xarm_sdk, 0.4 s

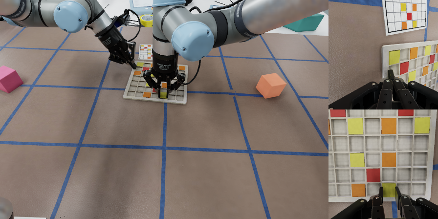R 515 6 22, 0 0 -100, -8 -100 0, 25. L 670 129 20, -4 -55 -84, -7 -83 55, 0. Camera 14 7 500, 67 -1 -75, 3 -100 3
right.set_servo_cartesian([514.9, 5.9, 21.6, -179.9, -0.2, -4.4])
right.set_gripper_position(239)
left.set_servo_cartesian([670.0, 129.0, 20.1, 146.9, -0.4, -4.7])
left.set_gripper_position(0)

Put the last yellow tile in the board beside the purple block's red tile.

right.set_servo_cartesian([512.8, 5.3, 20.9, -179.9, -0.1, -4.3])
right.set_gripper_position(0)
left.set_servo_cartesian([668.9, 129.7, 17.9, 147.0, -0.1, -4.7])
left.set_gripper_position(1)
